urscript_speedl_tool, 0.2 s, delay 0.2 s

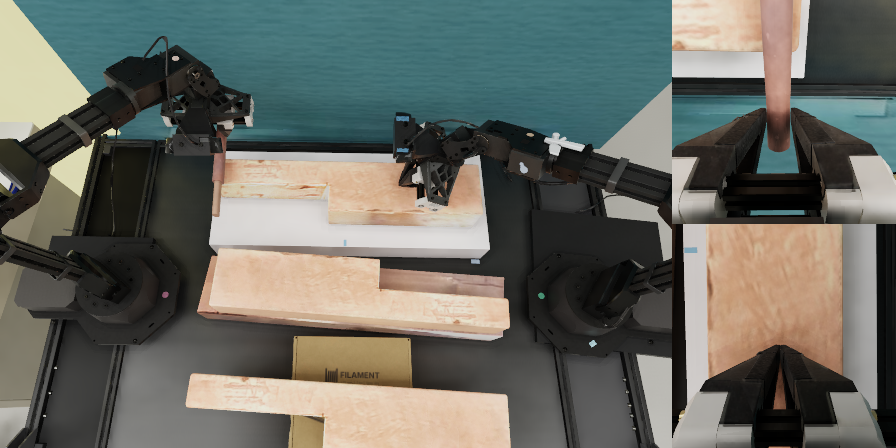R 125 760 373, -50 87 4, 4 -2 100, 0. L -223 734 463, 0 100 2, -100 0 0, 18. Camera 915, 0 94 35, 100 0 0

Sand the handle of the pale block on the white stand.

speedl(in_tool([-0.002, -0.004, -0.001, 0.01, 0.01, -0.01]), a=5) # right
rq_move(255) # right
speedl(in_tool([0.001, -0.139, -0.005, -0.03, -0.04, 0.01]), a=5) # left
rq_move(255) # left
